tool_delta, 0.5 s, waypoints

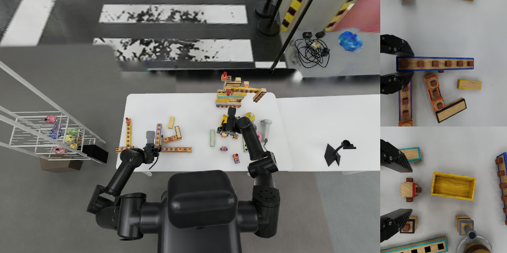R 243 1292 460, 3 99 16, 98 0 -19, 75. L -235 1259 350, 2 89 46, 100 -1 -4, 31. Camera 1337, -1 93 37, 100 1 0

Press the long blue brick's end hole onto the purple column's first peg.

R500500500500500500501 L497498503501500500469
